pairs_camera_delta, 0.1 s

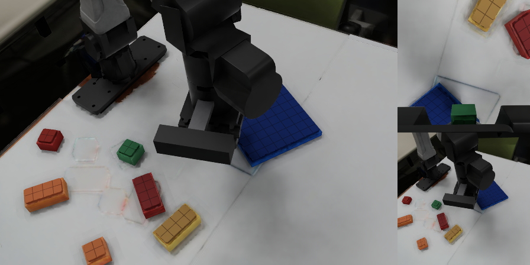R 41 -23 689, 12 60 79, -96 -14 25, 29. Camera 605, -12 -61 -79

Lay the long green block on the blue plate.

position x=+21 y=-13 z=+5 rotation rx=-1.6 ry=-8.2 rz=-10.5 grip=-7
